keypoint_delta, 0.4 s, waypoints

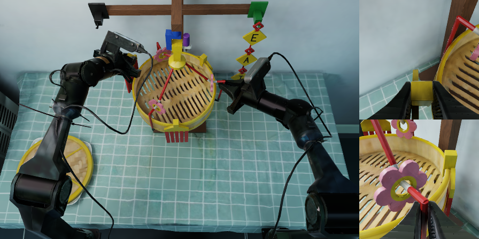R 121 677 420, -74 31 59, 62 -2 78, 6. L -158 649 495, 33 64 69, 88 6 -47, 17. Camera 949, -1 91 41, 100 1 0

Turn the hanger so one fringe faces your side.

R503497504502500501495500493 L500500500486499507514501493
